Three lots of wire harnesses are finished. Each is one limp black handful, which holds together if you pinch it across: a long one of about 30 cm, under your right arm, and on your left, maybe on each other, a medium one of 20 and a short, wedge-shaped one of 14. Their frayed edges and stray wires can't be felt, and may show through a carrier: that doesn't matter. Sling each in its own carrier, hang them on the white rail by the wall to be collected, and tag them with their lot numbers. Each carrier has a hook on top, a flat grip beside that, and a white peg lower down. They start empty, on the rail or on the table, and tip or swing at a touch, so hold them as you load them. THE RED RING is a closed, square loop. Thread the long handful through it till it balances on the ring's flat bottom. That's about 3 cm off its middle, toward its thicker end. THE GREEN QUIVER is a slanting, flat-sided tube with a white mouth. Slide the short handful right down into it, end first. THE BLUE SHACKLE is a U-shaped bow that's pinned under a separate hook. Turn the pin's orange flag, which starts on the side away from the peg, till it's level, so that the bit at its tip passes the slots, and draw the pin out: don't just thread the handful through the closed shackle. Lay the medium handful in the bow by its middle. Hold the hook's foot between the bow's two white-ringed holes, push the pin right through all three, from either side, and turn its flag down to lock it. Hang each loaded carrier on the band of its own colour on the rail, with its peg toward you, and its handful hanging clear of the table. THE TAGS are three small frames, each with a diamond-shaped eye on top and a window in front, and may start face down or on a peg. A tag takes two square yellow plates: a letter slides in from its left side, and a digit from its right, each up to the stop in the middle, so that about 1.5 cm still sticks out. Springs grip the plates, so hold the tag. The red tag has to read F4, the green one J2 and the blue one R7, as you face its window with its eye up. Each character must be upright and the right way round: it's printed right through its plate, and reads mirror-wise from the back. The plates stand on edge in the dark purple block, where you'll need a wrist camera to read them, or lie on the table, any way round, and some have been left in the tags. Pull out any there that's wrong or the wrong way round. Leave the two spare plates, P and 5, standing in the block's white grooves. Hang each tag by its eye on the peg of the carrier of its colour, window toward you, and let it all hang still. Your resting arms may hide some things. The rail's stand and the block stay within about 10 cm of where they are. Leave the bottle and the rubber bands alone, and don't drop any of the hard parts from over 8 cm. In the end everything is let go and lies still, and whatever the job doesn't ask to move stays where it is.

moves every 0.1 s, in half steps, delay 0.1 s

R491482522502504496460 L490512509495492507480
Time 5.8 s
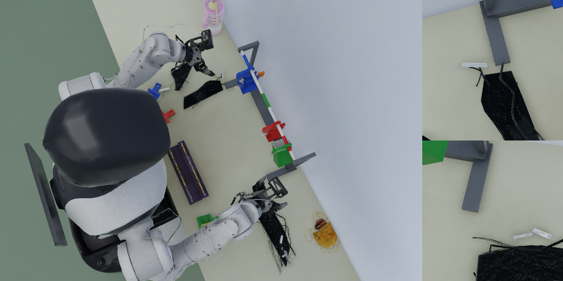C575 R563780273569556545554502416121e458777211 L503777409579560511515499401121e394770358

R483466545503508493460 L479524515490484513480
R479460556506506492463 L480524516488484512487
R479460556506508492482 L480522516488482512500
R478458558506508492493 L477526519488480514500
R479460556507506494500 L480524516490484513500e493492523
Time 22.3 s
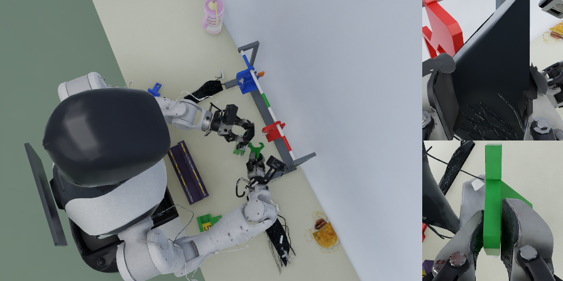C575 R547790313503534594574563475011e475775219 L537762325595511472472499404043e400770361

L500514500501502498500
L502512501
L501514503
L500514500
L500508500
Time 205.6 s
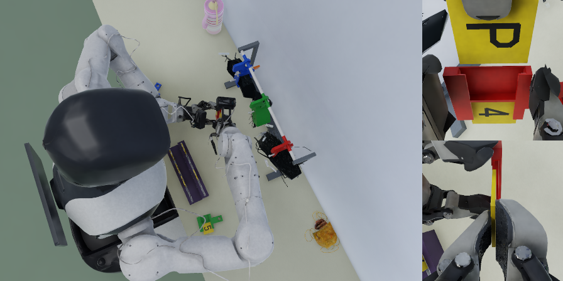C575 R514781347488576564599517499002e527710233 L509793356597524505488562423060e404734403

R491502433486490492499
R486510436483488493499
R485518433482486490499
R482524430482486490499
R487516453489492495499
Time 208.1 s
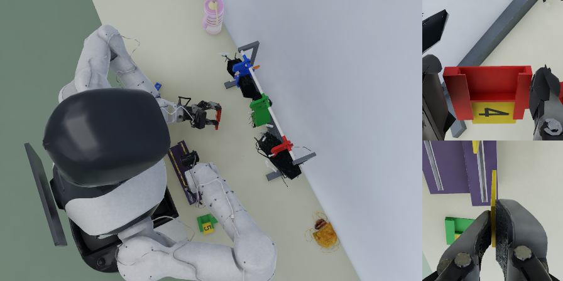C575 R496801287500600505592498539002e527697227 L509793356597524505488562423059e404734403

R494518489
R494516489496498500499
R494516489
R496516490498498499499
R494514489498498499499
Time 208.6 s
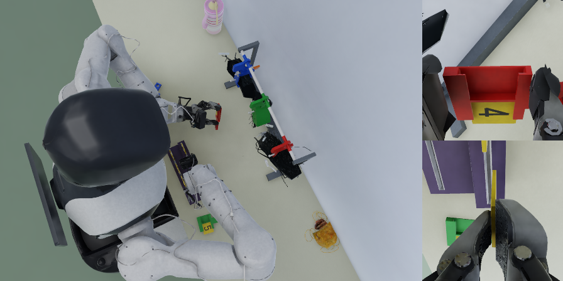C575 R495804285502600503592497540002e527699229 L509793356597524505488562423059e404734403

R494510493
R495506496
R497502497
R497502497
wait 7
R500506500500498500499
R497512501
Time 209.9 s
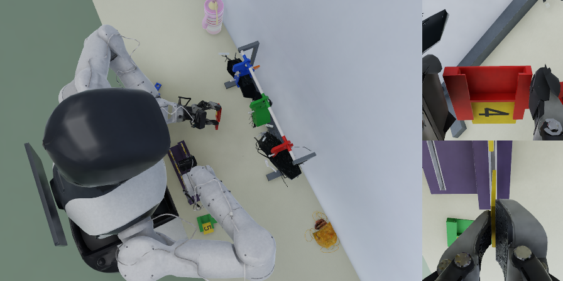C575 R494806284502600503591497541002e527700229 L509793356597524505488562423059e404734403

R498512499
R500512500
R502510501
R500508500
R502508501
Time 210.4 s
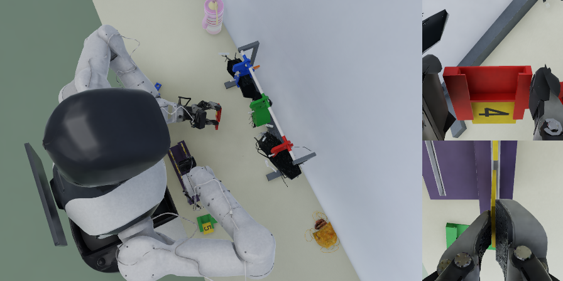C575 R494809284501600502591498542002e527701230 L509793356597524505488562423059e404734403

R502508501
R502508501
R500508500
R500506500
hold
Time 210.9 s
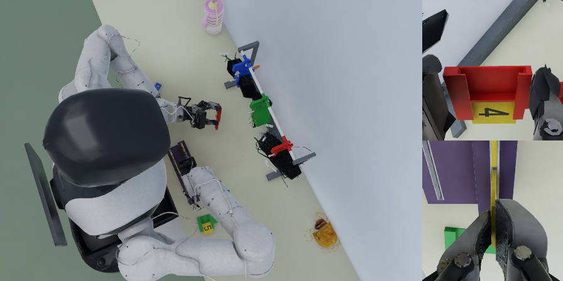C575 R494811284502600503591497542002e527703231 L509793356597524505488562423059e404734403

hold
hold
R500500500500498500514 L503500529
R500500500500498500513 L506500559
R500500500500500500509 L509500577
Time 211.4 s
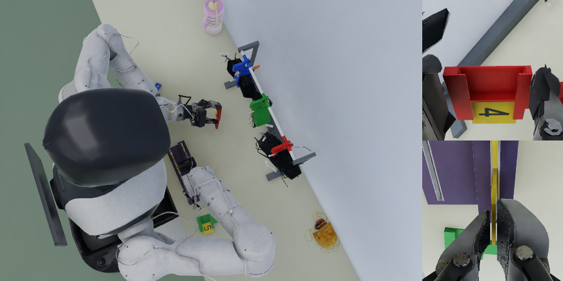C575 R494811284502600502591498542009e527702231 L509793359597525504488562422059e402733403

L510498574e471484503
R498476504 L508498544e477496499
R495454507 L501502518
R478460532506500500520 L498504499
R462478549512500503520
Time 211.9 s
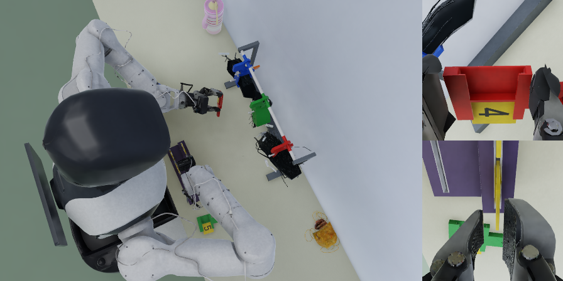C575 R493806285502600503591498541018e527701231 L511792371597524505489562423059e398729404

R464490539509498504512
R462496538507498505500
R454500548508500506500
R452500552508500506500
R453504550508500506500 Le489508495
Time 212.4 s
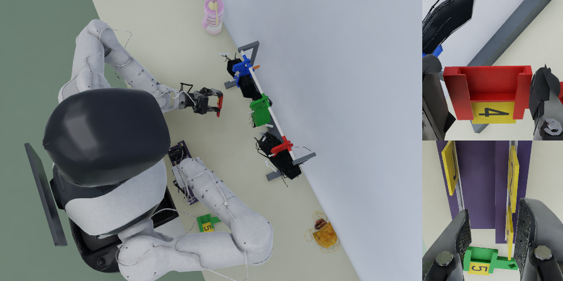C575 R483804296498599510591497541034e526704239 L511793371597524505488562423059e398730404

R451506555511500505500 Le488510493
R454508548509500504500
R454510548508498506500
R453514550508500506500
R457512547509500504500
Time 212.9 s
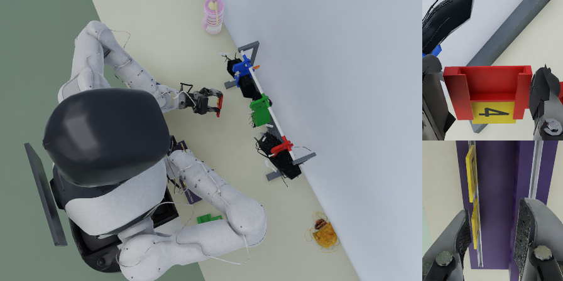C575 R472806309494598518591498541034e524710249 L511793371597524505488562423059e396730404

R471508527
R478506521503500503500
R479508524
R477506525504500502500
R481506520 Le490508494
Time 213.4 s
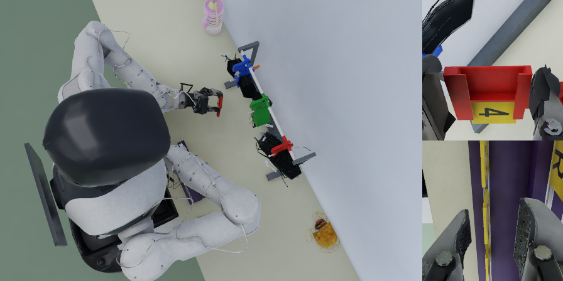C575 R465808316492597522591498541034e521716255 L511793371597524505488562423059e396731404

R485504515504500502500 Le490510494
R488502514
R489502511
R490502513504500502500
R490504513
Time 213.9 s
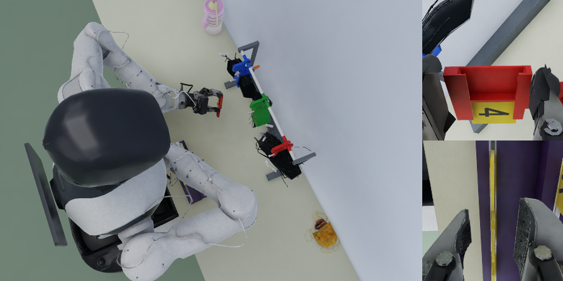C575 R461810319491597524591498541034e519718258 L511793371597524505488562423059e395732403

R492504510
R496500505
hold
hold
hold
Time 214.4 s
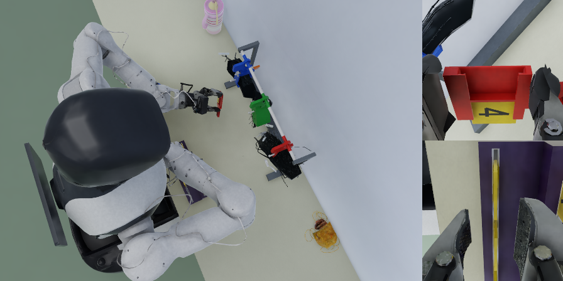C575 R460810321491596525591498541034e519719260 L511793371597524505488562423059e395732403

R498514506502500501481
R494530508502502501481
R495534502498500499488
R496528498
R498524499
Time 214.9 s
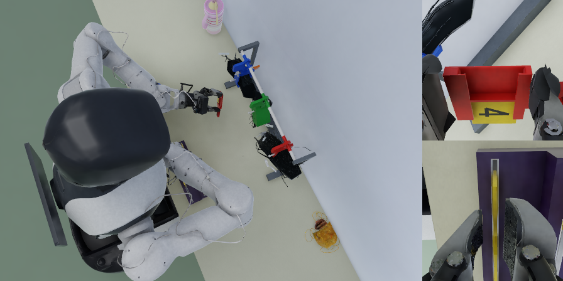C575 R460815322491596526591497541015e517722261 L511793371597524505488562423059e395732403

R499524497
R499514497
R499506497
R500502500500500500486
R500502500500500500486
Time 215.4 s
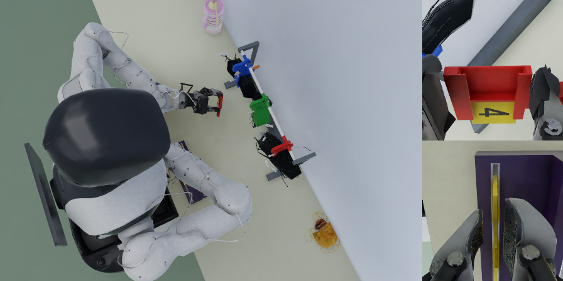C575 R460818322491596526591497541010e517724261 L511793371597524505488562423059e395732403

R500500500500500500495
hold
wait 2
R500490500
R500478500
R500470500
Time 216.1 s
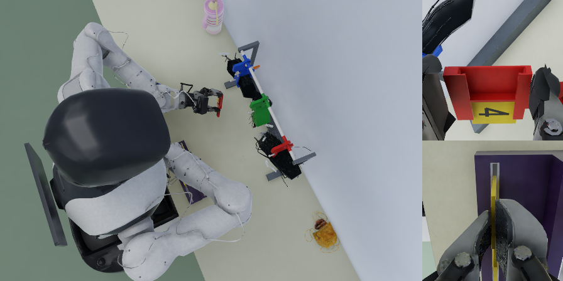C575 R460817322491596526591497541002e517723261 L511793371597524505488562423059e395732403

R500470500
R501480503
R503492503
R502496501
hold
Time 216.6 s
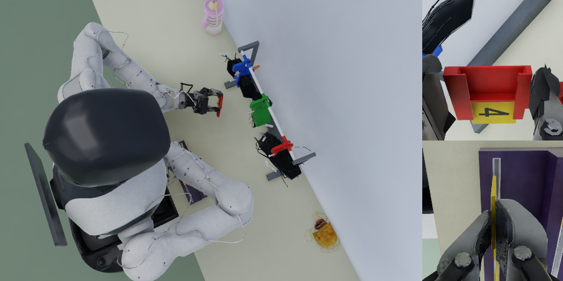C575 R459813322491596526591497541002e518721260 L511793371597524505488562423059e395732403

hold
R504498502
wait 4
R516476502504504502499
R533452503510506502499
R543442505512508503499
R547446502514508504499
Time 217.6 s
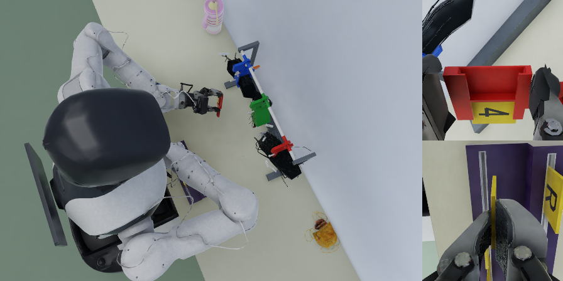C575 R464807322491595530593497538002e521717255 L511793371597524505488562423059e395732403

R553448503516510502499
R556450500516512502499
R558454502516512502499 L507490488500508494490
R562460502516512502499 L516480478503516488490
R562464502516512502499 L518478477505518487490
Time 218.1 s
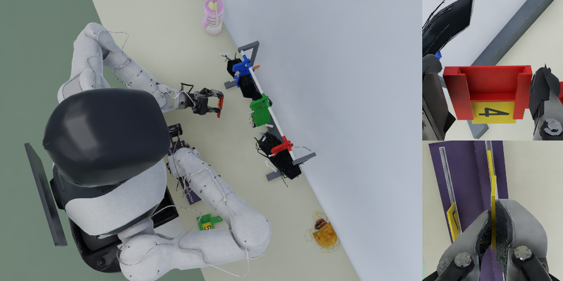C575 R478794321492590543596495528002e526711238 L512791369598522501487563423059e395732403

R565468501518514503499 L519480475505516487490e500514494
R568472503518514503499 L519482469505516487490e504520491
R569476501518514503499 L518484466505514487490
R571476501519512501499 L520490456510510487490
R572478500518512503499 L521494444512508488490
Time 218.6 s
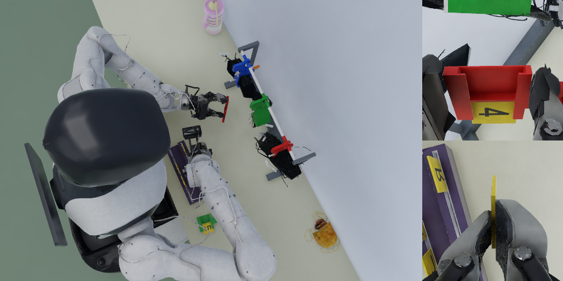C575 R494786321495581558598495516002e527709220 L516787361599510487484569430059e397736401

R572480500516514502499 L522498438510506487490
R574480500516516502499 L523504440511500489490
R573478502518514503499 L523510440511494494490
R575478501518514503499 L520508437509492495490e521554459
R569482501516514502499 L519510443507488499490e516556452
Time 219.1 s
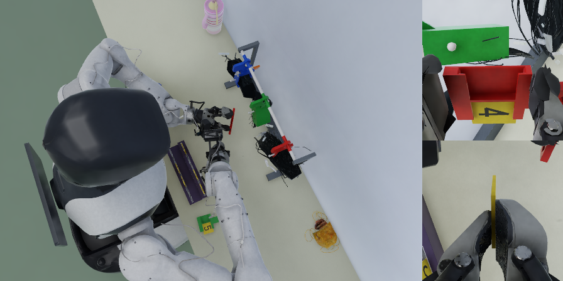C575 R512780321500570571600496504002e524709206 L522787345599503488490578439059e404746395

R560484501514512504499 L515516454506484502490
R548488500512508503499 L512514462506486502490
R541490500510508502499 L509512467504488502490
R531494498507506503499 L508510475503490503490
R522502505504504502499 L504506486
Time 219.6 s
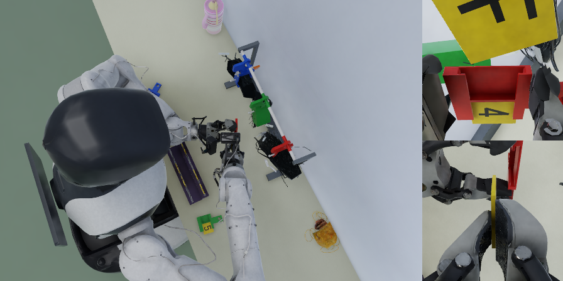C575 R525776321504562579600498496002e522710200 L526790335600504500496582443059e408756385

R515510511502504501499 L500502494e488510486
R508510512 Le485510489
R507510509502502501499
R509508510
R509510510502500501499
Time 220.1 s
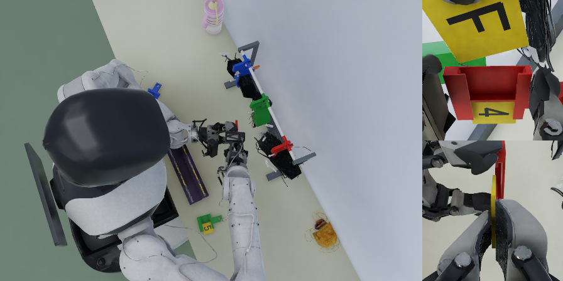C575 R528778323506560580600499493002e522712201 L526791334600505501496582443059e408759383

R507508509504500502499
R502506505
R499504502
hold
hold
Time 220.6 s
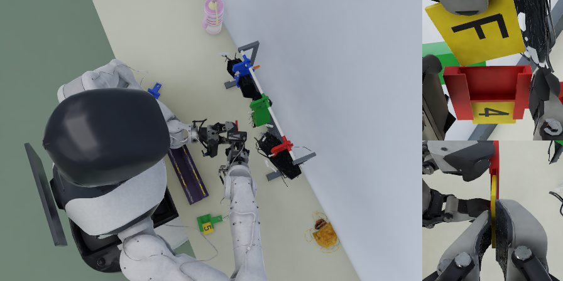C575 R530779324506559581600500493002e523713202 L526791334600505501496582443059e408759383

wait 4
R501504503
R503506503497498501499
R502506505
R502504505
R500502504
R501502503
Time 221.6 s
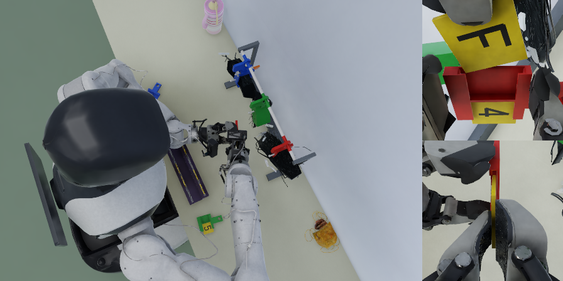C575 R530780325505560580600500494002e523713204 L526791334600505501496582443059e408759383

R500502504
R500504504
R501506507
R502508510
R501502509504500500499
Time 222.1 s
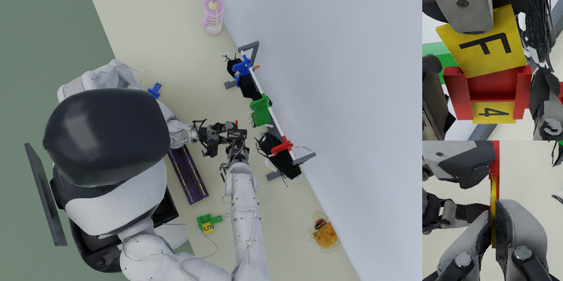C575 R530781326505560580600500494002e523714205 L526791334600505501496582443059e408759383

R500498506508500501499
R501502503513500501499
R499504502515500500499
R500506500517502501499
R500506500517502501499
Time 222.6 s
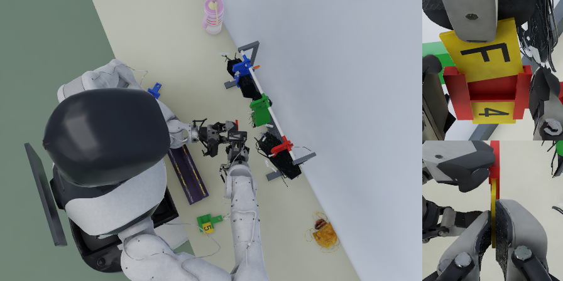C575 R530782328505551586600501494002e523717204 L526791334600505502497582443059e408759383

R500508500515500500499
R499510502516500498499
R499510502518500499499
R499510502517500501499
R500506500508502501499
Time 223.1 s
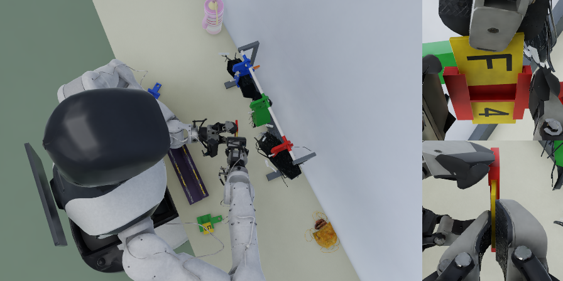C575 R530784328505537593600501494002e521722203 L526791334600505502497582443059e408759383

hold
hold
hold
hold
R501506509503500499499
R501512513
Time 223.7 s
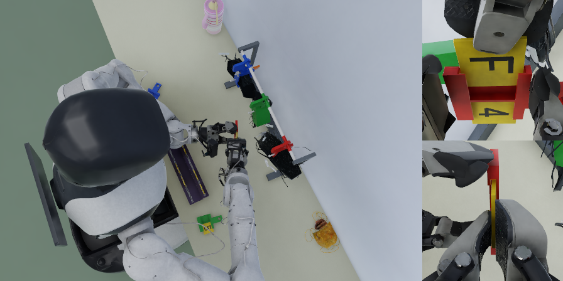C575 R530785328506535593600501493002e521723203 L526791334600505501496582443059e408759383

R499510513503500499499
R500508511
R500510511
R501508509
R501508509
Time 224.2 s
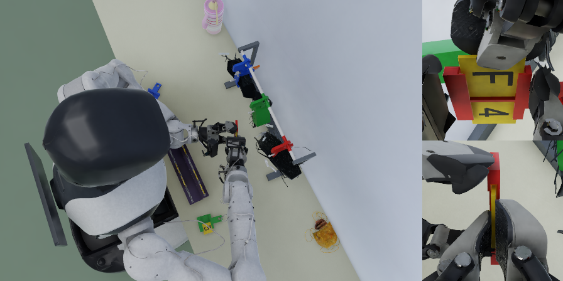C575 R530787331506533594600501493002e522725206 L526791334600506502496582443059e408759383

R500508511 L499498497
R501508509 L500496494
R500506504 L499494491
R501504503 L501492487
L501492487
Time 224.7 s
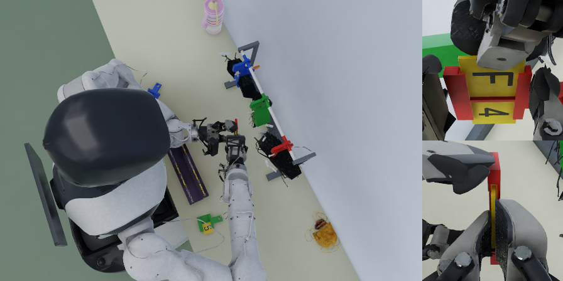C575 R530788332506533594600501493002e522726208 L526792336600507503496582443059e407758383

L501490487
L499490487
L499490487
L501490487
L501490487
L499490487
L499490487
L501490487
L501490487
L499490487
R499500497499500502515 L499490487
R500496494499500502515 L501490487
R499496491500500500511 L500492489
R506496490 L499494491
R503486473 L500496494
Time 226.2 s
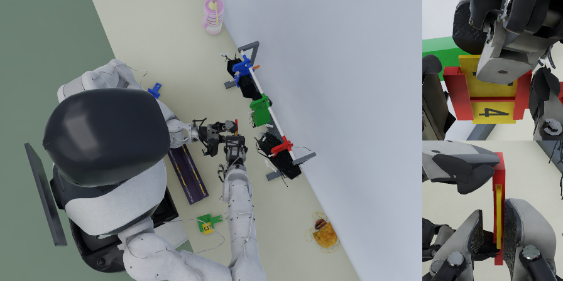C575 R529788332505533594600502494015e521725206 L526791335600506502496582443059e407759383

R501476455
R491488440489500500514 L501508509
R485504431480500500514 L501506509e490506494
R485506448485498500509 L501504507e488506493
R485510448485500500500 L500502504472500499490
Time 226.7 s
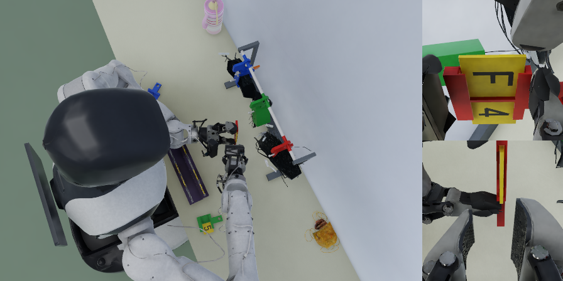C575 R528786319506541591600501493029e519720196 L526791334600505501496582443059e407759382

R480518440480500500500 L499502502446500499490
R478522432478500502500 L498500504439496501490
R485512457487500501500 L499500502463498500490e475516477
R485512457487500501500 L500496500463498500490e471518471
R481520442478500500500 L499500502445498501490
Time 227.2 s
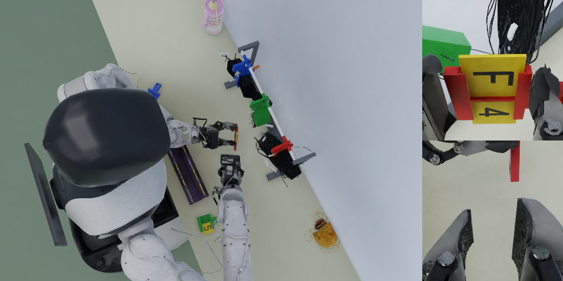C575 R524789306505554584600501493030e514716187 L526791333600506499496553415059e403761379

R478522432476500501500 L499498502437498500490
R485510459487500501500 L498498504461498499490
R485512457487500501500 L498498504461498499490
R481520442480500500500 L499498502444498500490
R478522432478500502500 L498498504437496500490
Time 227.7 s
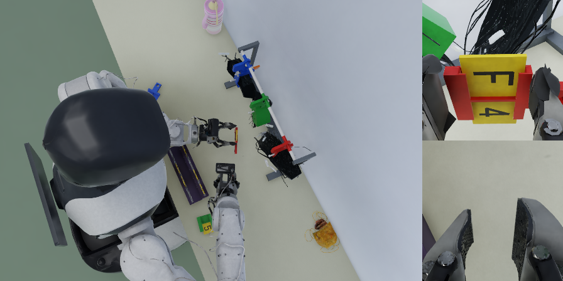C575 R519794293505568573600500493030e509714180 L526791332600506497497509400059e398764373

R485512459487500501500 L498498506464498498490
R495502487498534532540 L500498506449498498490
R499500497501568561540 L500500506415496501490
R501500498502578568540 L497498507404494501490e464518435
R501502498503578571540 L496496509405494499490e468516432
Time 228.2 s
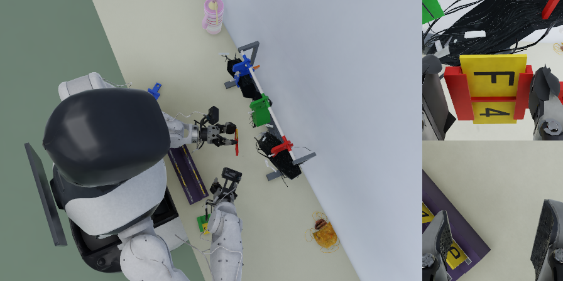C575 R517797285505574567588528462069e506714176 L527790332600505495498450413059e393767365

R499502497503578571535 L497498512402494500490
R501502498501578570520 L497500512404494501490
R499502497501578570506 L497500512407494500490
R501502498502578568500 L497500512405494499490
R501504498503568560500 L508506486446494505490e499508441
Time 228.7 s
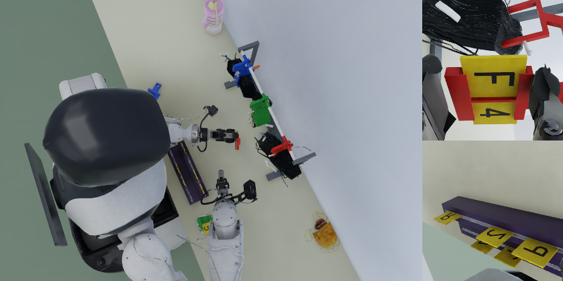C575 R513799283504576565508565424110e504716175 L527788332600502494501401486059e389770351

R501504498503556551500 L521510459490494509490e516510442
R502502496500552548500 L528508444498496510490
R502502496501556550500 L531508446498496510490
R501500498502560553500 L535506447499496508490
R501502498501550544500 L529504456500496506490
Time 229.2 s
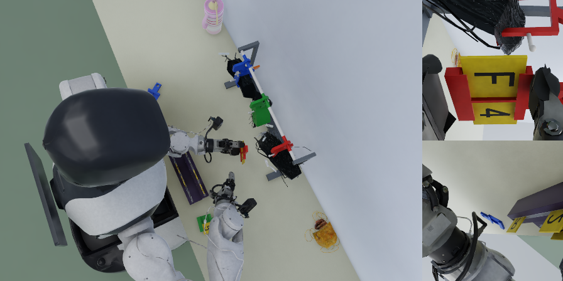C575 R510799283502576565437551441110e502718174 L533790320599509496509400500059e394772339

R501502498501558550500 L542506478
R499502497501572565500 L555510497
R487514473488544538500 L538506507
R479526448475510507500 L511502509
R480520459482500501500 L500502511
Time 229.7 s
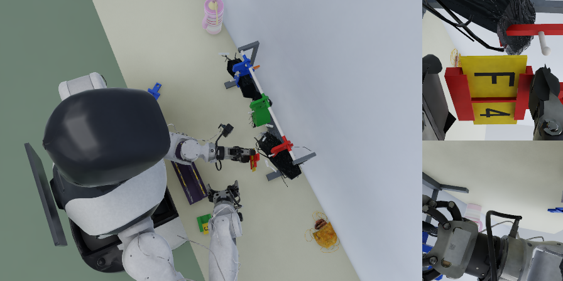C575 R507800281501580560404517478110e501718173 L543791314599512496512401500059e404773335

R481520457482500501500 L498502510
R478528443474500500500 L498502510
R479520457480500502500 L498502510
R480518459480500502500 L499502508
R477526445474500500500 L498502504
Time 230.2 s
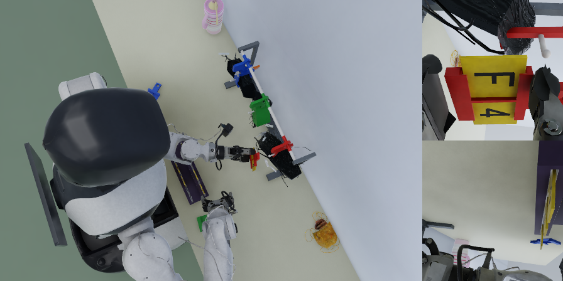C575 R502805269500590543404512475110e499717171 L543791314599512497512401500059e404773335

R478520458482500501500
R478522458482500501500
R476528444473500502500
R476522458480500502500
R477520462482500501500
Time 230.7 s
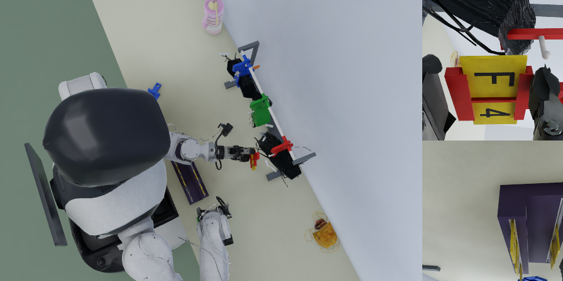C575 R497810256499597524404506473110e499717171 L543792315599512497512401501059e404773334

R478522454480500502500
R476522458480500502500
R486512477488500502500
R486510481493500501500
R488512478491500501500
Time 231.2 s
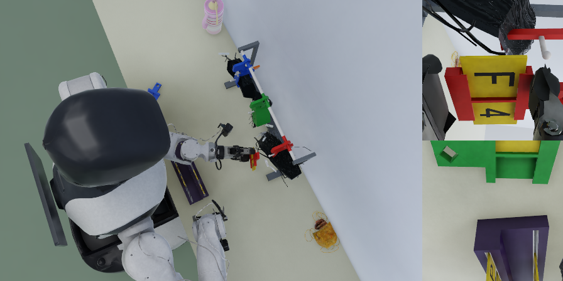C575 R493814248499600510404502473110e500718172 L543792315599512497512401501059e404773334

R486512477488500502500
R488510482491500501500
R491508485493500501500
R491508485493500501500
R493508486493500501500
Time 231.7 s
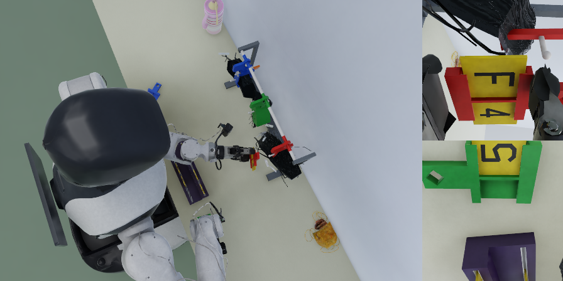C575 R491816244499600502404499473110e500719172 L543792315599512497512401501059e404773334

R493508486493500501500
R495508487
R495504491
R496502494
hold
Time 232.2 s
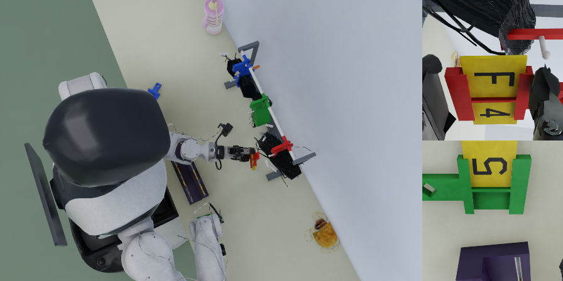C575 R490817242498600499404498473110e501720173 L543792315599512497512401501059e404773334

hold
hold
hold
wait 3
R506522492500500500471 L515506500499496502490
R510542482500502500471 L529514499499490502490
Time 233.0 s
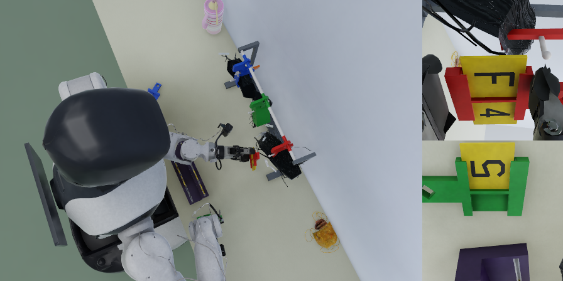C575 R490818241498600499404498473105e501720173 L543792315599512498512401501059e404773334

R507546479498502499482 L534514497500490500490
R504540484 L532514496500492500490
R501536492 L528506501
R502532496 L524500504
R500518500 L520498504
